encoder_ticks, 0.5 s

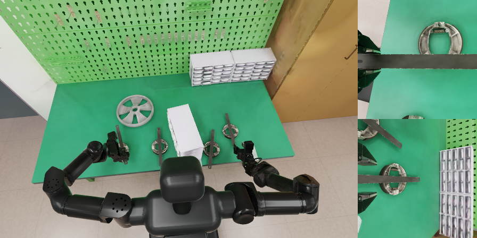R joints 27 -85 27 -115 -73 -20 -28, 413 -400 121, 87 2 -50, 3 -100 0, 45. L joints -78 79 -100 -106 151 41 57, 362 340 131, 6 -9 -99, 29 -95 10, 23. Camera -119 5 1371, 52 -2 -85, -6 -100 -2
2360,1081,2360,741,1217,1818,1728,45,1159,2943,914,845,3765,2511,2694,23

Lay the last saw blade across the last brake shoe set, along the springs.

2360,1081,2360,741,1217,1818,1728,46,1196,2919,891,939,3677,2537,2579,0
